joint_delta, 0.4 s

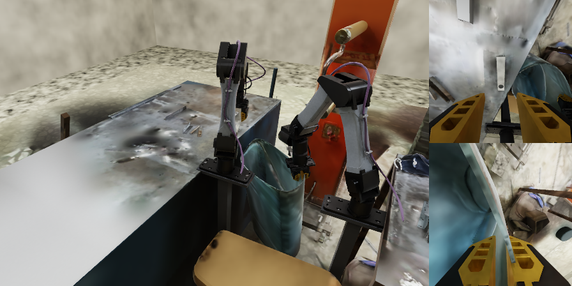R joints 53 116 53 -31 9 24, 193 -19 689, 8 -14 -99, 48 -86 16, 11. L joints 17 103 75 -64 0 5, 300 320 837, -4 -1 -100, 21 -98 1, 45. Camera -755 -122 1413, 75 40 -53, 47 -88 0

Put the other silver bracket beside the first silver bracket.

R500500500500500500489 L500498503510499500501
